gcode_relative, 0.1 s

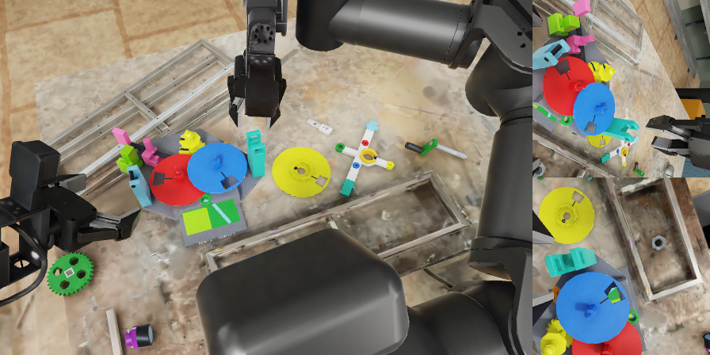R 460 -100 309, -5 11 -99, 34 94 9, 47. L 376 160 327, 50 -65 -57, -79 -61 0, 107. Camera 12 44 877, 48 -18 -86, -35 -94 0

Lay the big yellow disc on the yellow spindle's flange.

T1 G91 G1 X-3.4 Y-11.2 Z-3.1 A0.6 B0.6 C-3.9 S55.5
